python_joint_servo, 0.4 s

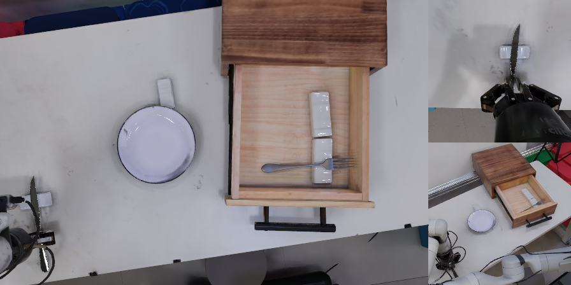R joints 139 30 61 -120 116 93 216, 161 431 16, 0 0 -100, 42 -91 0, 26. Camera 418 83 1003, 7 2 -100, 27 -96 0
arm.servo_j([2.431, 0.521, 1.067, -2.090, 2.023, 1.619, 3.778])
arm.gripper.move(0.026)

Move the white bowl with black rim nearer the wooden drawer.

arm.servo_j([2.426, 0.524, 1.095, -2.069, 2.047, 1.636, 3.768])
arm.gripper.move(0.030)
